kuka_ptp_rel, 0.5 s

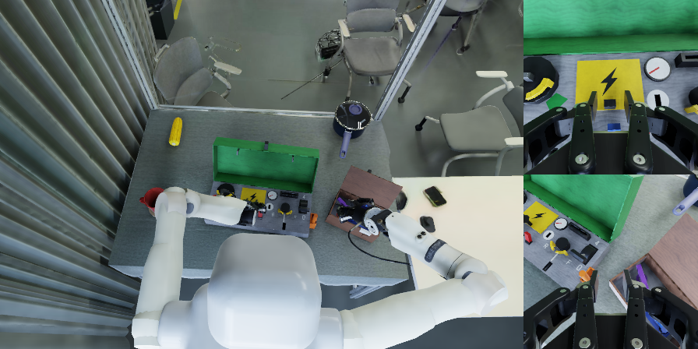R joints -99 -71 126 -112 1 9 21, 416 -293 248, 56 32 -76, 50 -87 0, 34. L joints -80 4 -126 -82 65 44 21, 474 38 99, 60 -8 -79, -13 -99 0, 36. Camera -22 -19 1273, 47 2 -88, 5 -100 1

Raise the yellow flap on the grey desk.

R: GRIP(32.6)
L: PTP_REL {A1 2.81, A2 -1.87, A3 -1.36, A4 5.22, A5 -1.72, A6 -2.48, A7 -1.70}
L: GRIP(9.1)
